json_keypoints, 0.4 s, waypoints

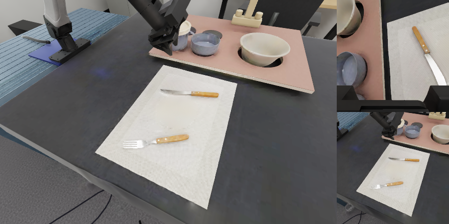R 524 19 123, 54 31 -78, -7 -91 -41, 38. Camera 702 -397 373, -25 54 -81, 91 41 -2
{"arm": {"points": [459.2, -18.6, 216.4, 526.4, 44.8, 134.5, 522.3, -7.7, 110.9]}}

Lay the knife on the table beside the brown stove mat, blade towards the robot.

{"arm": {"points": [526.5, -94.1, 156.7, 598.1, -28.6, 80.4, 620.8, -82.1, 78.0]}}
